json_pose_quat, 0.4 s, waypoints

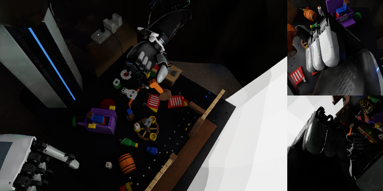R 425 -278 214, 8 56 -82, -82 -43 -38, 95, tips 34 132 70, 35 10 80, 24 75 5, 40 72 -8, 55 71 -20. L 465 55 168, 81 -58 -8, -53 -67 -53, 22, tips 19 -95 79, 18 -47 82, 14 -73 18, 31 -74 7, 48 -74 -3. Camera 628 -214 665, -28 38 -88, 80 59 0
{"right": {"position": [0.425, -0.278, 0.214], "rotation": [0.280, -0.841, 0.452, 0.101], "gripper": 0.095, "thumb": [0.034, 0.132, 0.070], "index": [0.035, 0.010, 0.080], "middle": [0.024, 0.075, 0.005], "ring": [0.040, 0.072, -0.008], "little": [0.055, 0.071, -0.020]}, "left": {"position": [0.465, 0.055, 0.168], "rotation": [0.021, 0.610, -0.407, 0.679], "gripper": 0.022, "thumb": [0.019, -0.095, 0.079], "index": [0.018, -0.047, 0.082], "middle": [0.014, -0.073, 0.018], "ring": [0.031, -0.074, 0.007], "little": [0.048, -0.074, -0.003]}}

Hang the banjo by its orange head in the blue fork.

{"right": {"position": [0.425, -0.279, 0.214]}, "left": {"position": [0.528, 0.096, 0.151], "rotation": [0.030, 0.751, -0.216, 0.624], "gripper": 0.000}}
